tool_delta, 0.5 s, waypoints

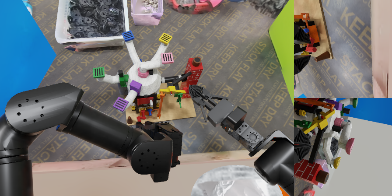R 155 662 340, -66 8 74, 71 -27 66, 0. L -11 768 249, -33 79 52, -94 -30 -14, 21. Camera 873, 0 91 42, 100 0 0

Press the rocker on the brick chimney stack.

R499500500 L503552485515500504501
